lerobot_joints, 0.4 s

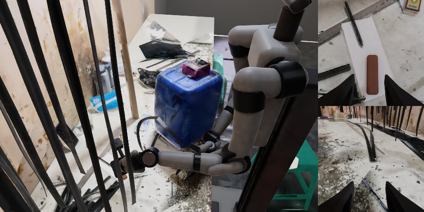R joints 16 19 -50 -76 -14 -33 -8, 249 170 80, 42 91 -7, 91 -41 6, 41. L joints 7 13 1 -98 -28 28 -57, 516 172 84, 46 -48 -74, -72 -69 0, 40. Camera 229 766 920, 15 -77 -62, -98 -19 0
{"right_j1.pos": 16.2, "right_j2.pos": 18.7, "right_j3.pos": -49.5, "right_j4.pos": -76.2, "right_j5.pos": -14.0, "right_j6.pos": -33.3, "right_j7.pos": -8.3, "right_grip.pos": 46, "left_j1.pos": 7.0, "left_j2.pos": 12.8, "left_j3.pos": 0.7, "left_j4.pos": -98.1, "left_j5.pos": -28.4, "left_j6.pos": 28.4, "left_j7.pos": -56.7, "left_grip.pos": 44}

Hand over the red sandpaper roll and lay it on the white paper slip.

{"done": true}
